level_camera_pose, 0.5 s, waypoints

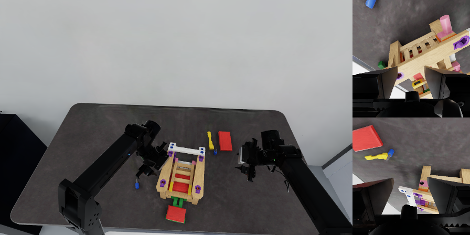R 278 714 378, -40 85 34, -31 23 -92, 55. L -61 723 344, 32 94 -10, 60 -12 79, 44. Camera 886, 1 75 66, 100 -2 0
R569678344460585534469523408055 L485681336532594490560488579044

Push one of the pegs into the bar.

R569678344460585534469523408056 L465696330502599516588491546036
